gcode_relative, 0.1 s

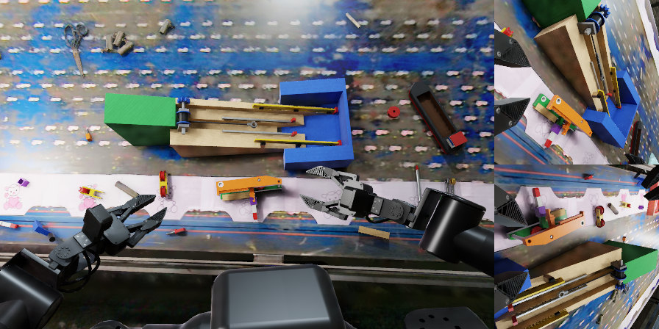R 330 -96 174, 36 74 -57, 93 -28 22, 56. L 270 283 201, 55 -54 -64, -71 -71 -1, 39. Camera 153 -7 1102, 24 7 -97, 1 -100 -7

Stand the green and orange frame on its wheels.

T1 G91 G1 X-5.7 Y-25.5 Z5.2 A1.5 B-1.3 C-5.1 S56.5
T2 G91 G1 X0.0 Y0.0 Z0.0 A0.0 B0.0 C0.0 S39.6
